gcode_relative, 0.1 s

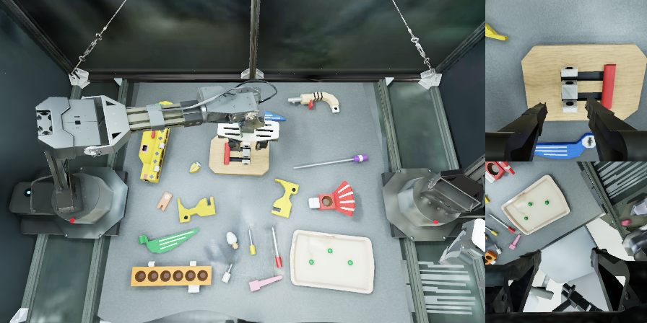R -167 -343 317, -23 18 -96, -58 -81 -1, 60. L 143 19 92, 2 -1 -100, 6 100 -1, 39. Camera -146 29 828, 32 1 -95, 1 -100 0

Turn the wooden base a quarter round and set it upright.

T2 G91 G1 X1.5 Y0.4 Z-8.2 A0.0 B0.1 C0.3 S39.3
